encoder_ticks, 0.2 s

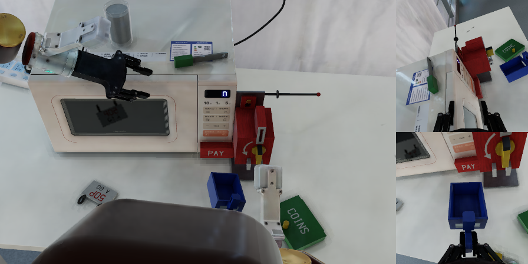R joints 19 41 -53 -125 78 20 -56, 419 -53 93, 73 30 -61, 18 -95 -26, 10. L joints -99 42 105 -56 -61 -15 -63, 599 137 288, 20 -84 -51, -93 0 -37, 43. Camera -46 -22 939, 63 5 -78, 8 -100 0
2259,2510,1442,624,2939,2276,1408,10,921,2524,3243,1407,1355,1876,1331,43

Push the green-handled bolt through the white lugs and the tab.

2232,2512,1389,656,2805,2226,1386,0,945,2491,3224,1481,1285,1926,1306,42
